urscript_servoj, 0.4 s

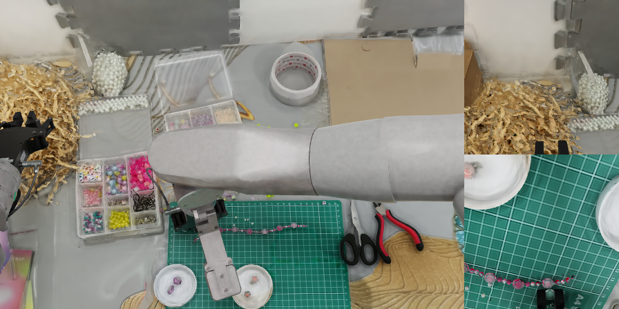R joints 82 -9 -112 -66 -12 -25 62, 361 102 14, 0 1 -100, -22 98 1, 8. L joints 9 53 -3 -115 -65 37 23, 506 353 162, 87 -1 -50, -1 -100 -1, 13. Camera 114 73 859, 40 -4 -92, -10 -100 0
servoj([1.4283, -0.1545, -1.9628, -1.1455, -0.2051, -0.4349, 1.0812]) # right
rq_move(226) # right
servoj([0.1529, 0.9186, -0.0481, -2.0056, -1.1326, 0.6455, 0.4076]) # left
rq_move(207) # left

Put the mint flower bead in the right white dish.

servoj([1.4593, -0.1252, -1.9354, -1.2090, -0.1516, -0.3725, 1.1374]) # right
rq_move(244) # right
rq_move(205) # left
